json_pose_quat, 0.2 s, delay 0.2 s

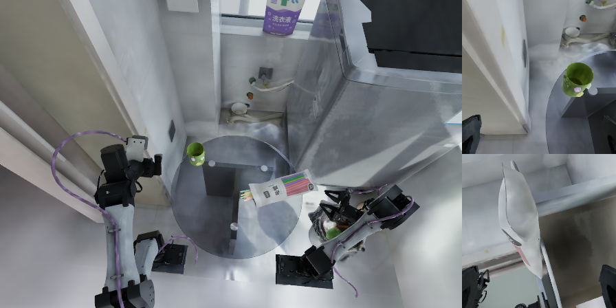R 290 -396 17, 54 81 -22, -28 -8 -96, 90. L 269 321 312, 82 -2 -57, -2 -100 1, 90. Camera -127 15 1026, 52 2 -86, 9 -100 3
{"right": {"position": [0.290, -0.396, 0.017], "rotation": [0.611, -0.723, 0.298, -0.123], "gripper": 0.090}, "left": {"position": [0.269, 0.321, 0.312], "rotation": [0.008, 0.886, -0.008, 0.464], "gripper": 0.090}}

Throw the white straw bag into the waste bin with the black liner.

{"right": {"position": [0.326, -0.364, 0.016], "rotation": [0.611, -0.733, 0.277, -0.114]}}
